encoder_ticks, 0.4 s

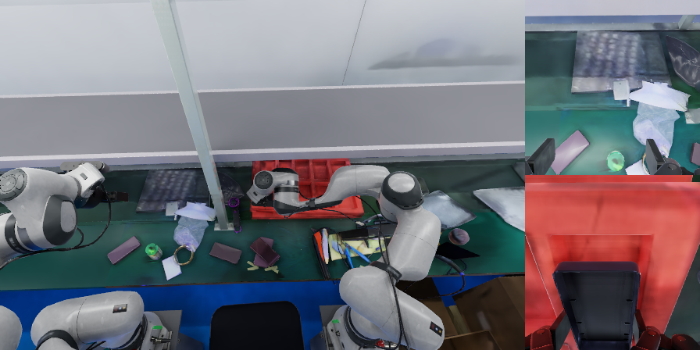R joints -36 78 76 -115 -116 109 -88, 607 -96 63, 49 -5 -87, 10 100 -1, 65. L joints 7 -63 4 -163 -3 128 12, 352 434 396, 47 -2 -88, -3 -100 1, 89. Camera -126 -64 1104, 62 -1 -78, -3 -100 -1
1638,2935,2908,740,724,3287,1041,65,2128,1334,2088,189,2015,3505,2179,89

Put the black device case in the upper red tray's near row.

1638,2943,2909,741,720,3285,1047,25,2128,1334,2088,189,2015,3505,2179,89
